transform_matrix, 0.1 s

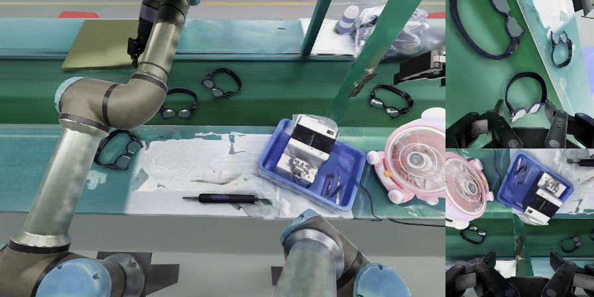R 373 -371 423, 48 -1 -88, 1 100 0, 87. L 751 343 117, -48 37 -79, -63 48 61, 69. Camera 53 2 741, 46 1 -89, 1 -100 -1
right matrix: -0.878 0.008 0.479 0.373 0.006 1.000 -0.005 -0.371 -0.479 -0.002 -0.878 0.423; gripper: 0.087
left matrix: -0.605 -0.634 -0.482 0.751 -0.797 0.479 0.369 0.343 -0.002 0.607 -0.795 0.117; gripper: 0.069

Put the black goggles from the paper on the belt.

left matrix: -0.598 -0.635 -0.490 0.746 -0.802 0.472 0.367 0.342 -0.001 0.612 -0.791 0.139; gripper: 0.088
